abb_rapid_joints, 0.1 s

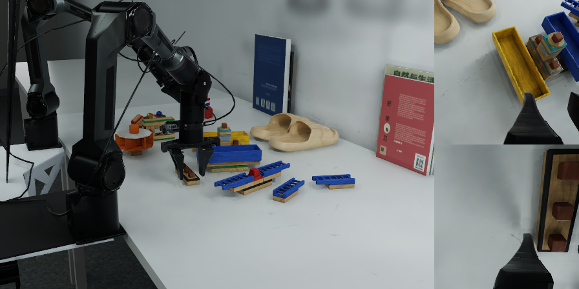R joints 26 100 -55 4 50 -61, 257 -161 28, 0 0 -100, 100 -8 0, 48. L joints -32 88 -61 -19 25 20, 340 51 157, 48 -47 -74, -65 -76 5, 38. Camera -200 -1169 451, 44 84 -30, 89 -46 1
T_ROB_R: MoveAbsJ [26.4,100.3,-55.3,4.4,50.0,-60.6], vmax, fine, tool0;
T_ROB_R: g_MoveTo 48.0;
T_ROB_L: MoveAbsJ [-31.8,88.3,-60.6,-18.7,25.0,20.1], vmax, fine, tool0;
T_ROB_L: g_MoveTo 38.3;

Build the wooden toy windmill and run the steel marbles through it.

T_ROB_R: MoveAbsJ [26.6,101.2,-54.6,4.7,47.9,-60.8], vmax, fine, tool0;
T_ROB_R: g_MoveTo 48.2;
T_ROB_L: g_MoveTo 38.0;
